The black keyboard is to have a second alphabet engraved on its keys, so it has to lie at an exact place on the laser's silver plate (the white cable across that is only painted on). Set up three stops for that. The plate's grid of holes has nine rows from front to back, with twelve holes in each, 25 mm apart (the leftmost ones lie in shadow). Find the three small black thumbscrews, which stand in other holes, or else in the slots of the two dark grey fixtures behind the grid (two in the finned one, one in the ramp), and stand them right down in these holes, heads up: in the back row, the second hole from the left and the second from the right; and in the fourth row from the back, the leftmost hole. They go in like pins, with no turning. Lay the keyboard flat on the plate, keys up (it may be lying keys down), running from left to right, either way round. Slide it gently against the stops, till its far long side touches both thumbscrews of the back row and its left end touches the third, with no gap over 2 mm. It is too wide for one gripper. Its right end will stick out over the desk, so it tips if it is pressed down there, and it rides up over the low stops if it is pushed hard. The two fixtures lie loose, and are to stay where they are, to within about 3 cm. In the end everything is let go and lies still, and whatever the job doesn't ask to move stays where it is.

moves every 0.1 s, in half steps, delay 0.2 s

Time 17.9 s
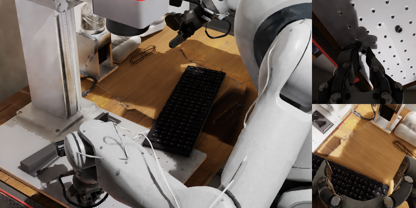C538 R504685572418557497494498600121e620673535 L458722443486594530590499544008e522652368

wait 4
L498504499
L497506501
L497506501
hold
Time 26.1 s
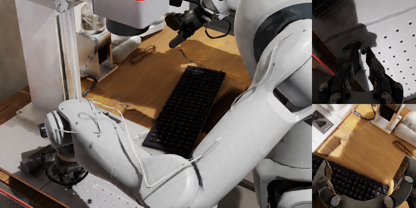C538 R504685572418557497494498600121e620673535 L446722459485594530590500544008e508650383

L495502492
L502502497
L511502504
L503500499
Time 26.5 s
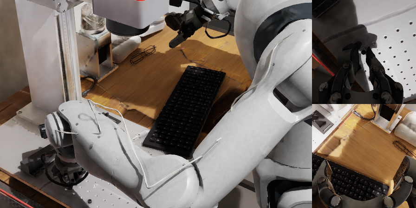C538 R504685572418557497494498600121e620673535 L446722459485594530590500544008e508650383

L494502494
L502502497
L511502502
L503500499
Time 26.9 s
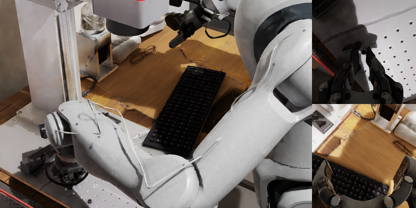C538 R504685572418557497494498600121e620673535 L446722459486594530590500544008e508650383

L496502495
L496502495
L503500499
L508500502
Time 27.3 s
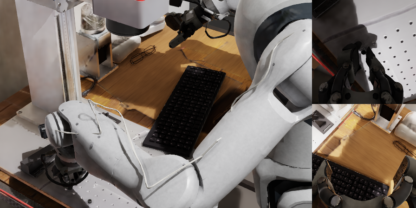C538 R504685572418557497494498600121e620673535 L445723459486594530590499544008e508650383

L510500503
L504502498
L500504496
L502504497
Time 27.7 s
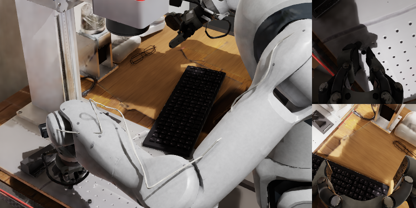C538 R504685572418557497494498600121e620673535 L446722459485594530590500544008e508650383

L505504496
L504502498
L504504498
L504504498
L504504498
L504502498
L504502498
L504502498
L502502497
L499502497
L498504499
L498504499
L498502499
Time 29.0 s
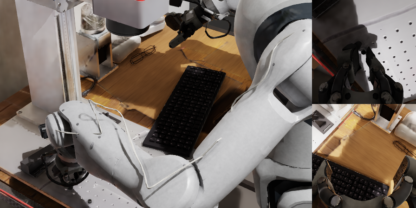C538 R504685572418557497494498600121e620673535 L446723459486594530590500544008e508650383

hold
hold
L498500499500500500515
L498500499500500500515
L499498502500500500512
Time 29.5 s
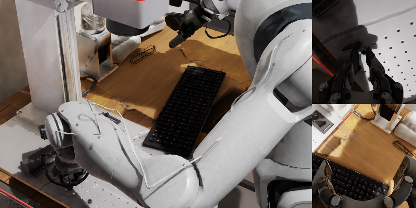C538 R504685572418557497494498600121e620673535 L446723459486594530590499544009e508650383

L498496503
L498496503
L498496503
L498496503
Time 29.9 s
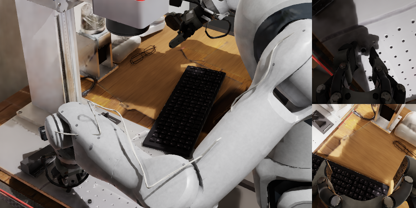C538 R504685572418557497494498600121e620673535 L446723459486595529590499544021e508650383

L498496503
L498498503
L509474508
L521450512
L541462522
L554486530
L569502533
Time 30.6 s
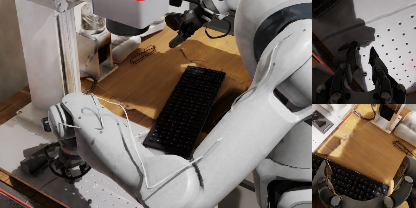C538 R504685572418557497494498600121e620673535 L449716462486594530589499545021e509650382

L548504521
L549502524
L558502527
L571502537
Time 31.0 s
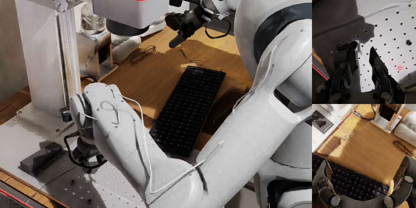C538 R504685572418557497494498600121e620673535 L459716467485594530589500545021e511652382

L550504525e499500502
L549504524e496498502
L547502523
L550502525
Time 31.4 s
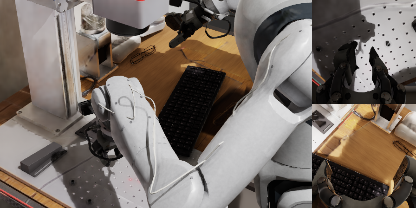C538 R504685572418557497494498600121e620673535 L472715474486594530589499545021e512654383

L543504521
L533504515
L523512509e492494502
L516518505e491492499
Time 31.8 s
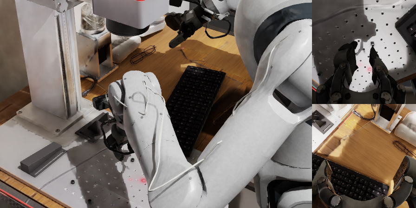C538 R504685572418557497494498600121e620673535 L478715478486594530590499544021e512654384

L510518499
L505516499
L506516501
L509518501
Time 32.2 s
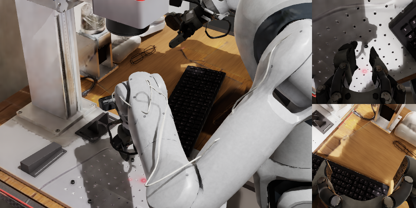C538 R504685572418557497494498600121e620673535 L481718480486594530590499544021e511654384

L511518502
L507514500e493494500
L504508500e491492499
L499504495
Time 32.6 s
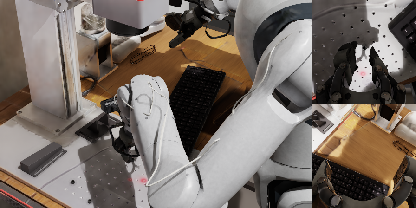C538 R504685572418557497494498600121e620673535 L482720481486594530590499544021e511654385

L499504495
L499504495
L500504496
L499502497
hold
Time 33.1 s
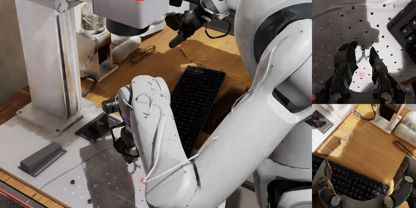C538 R504685572418557497494498600121e620673535 L482721480486594530590499544021e511654385

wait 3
L501506498
L501512498
L501516498
L501516498
L502516501
L503512502
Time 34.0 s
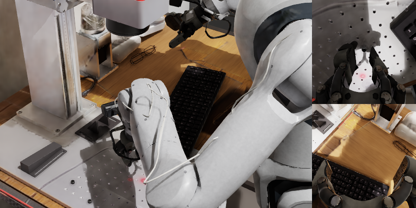C538 R504685572418557497494498600121e620673535 L482723480486595529589499545021e511654385

L505506503500502500478
L502502504500502500478
L502502504500502500489
L501500503500500500493
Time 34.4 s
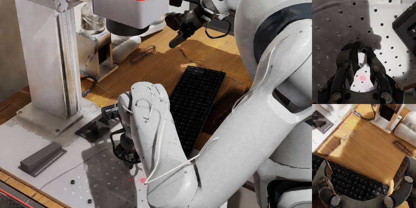C538 R504685572418557497494498600121e620673535 L482725480486595529590499544008e511654385

L501500503500500500493
L501500503500500500493
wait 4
L501480503
L502460501
L493460531
L486472559
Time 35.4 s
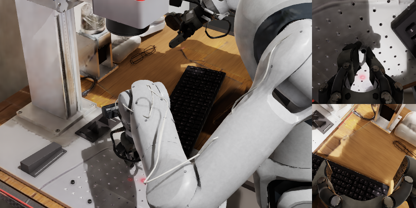C538 R504685572418557497494498600121e620673535 L483721480486595529590499544008e510654387

L489482558
L489490558
L486496564
L486496571e479490564
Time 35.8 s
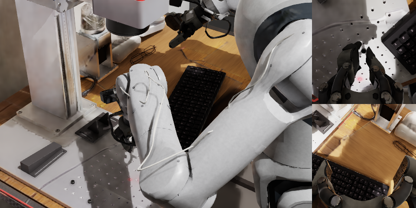C538 R504685572418557497494498600121e620673535 L480718492486595529590499544008e507654396

L493498540e481486536
L493500531
L494504534
L496504539
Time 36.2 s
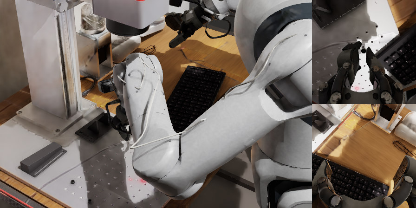C538 R504685572418557497494498600121e620673535 L478718500486595529590500544008e504653405

L495504532
L497500517
L499506509
L500512504
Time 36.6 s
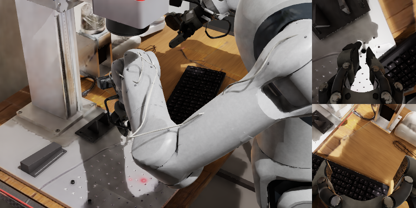C538 R504685572418557497494498600121e620673535 L477719505486595529590499544008e504653410

L502516504e496496502
L503516502e497496501
L502512501
L500510500
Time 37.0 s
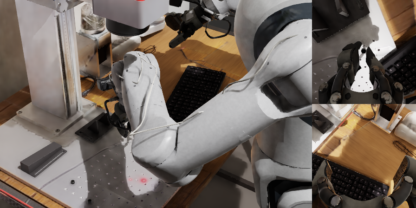C538 R504685572418557497494498600121e620673535 L477722505486595529590500544008e504653410

L504510500
L504506500
L503502502
hold
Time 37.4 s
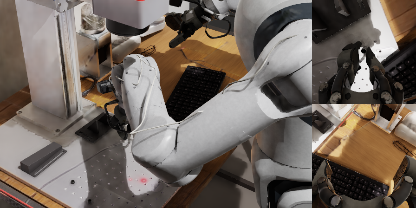C538 R504685572418557497494498600121e620673535 L477723505486595529590500544008e504653411

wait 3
L503502502
L505502503
L500502500
L494502494
L499502497
L505502499
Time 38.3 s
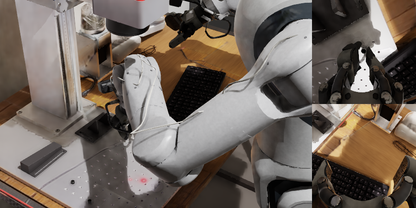C538 R504685572418557497494498600121e620673535 L477723506486594530590499544008e504653411

L499502497
L492502493
L498502496
L505502499
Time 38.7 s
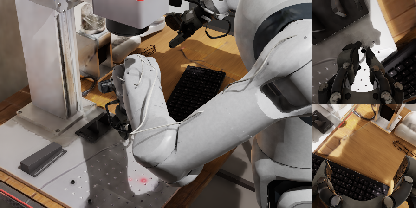C538 R504685572418557497494498600121e620673535 L477723506486594530590499543008e504653411

L499502497
L493502496
L493502496
L499502497
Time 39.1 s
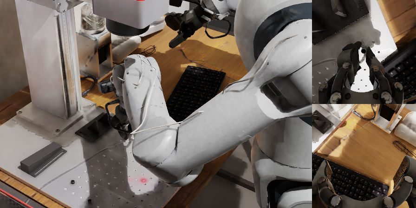C538 R504685572418557497494498600121e620673535 L477723506486594530590499544008e504653411

L505502499
L507502500
L502502497
L497504494
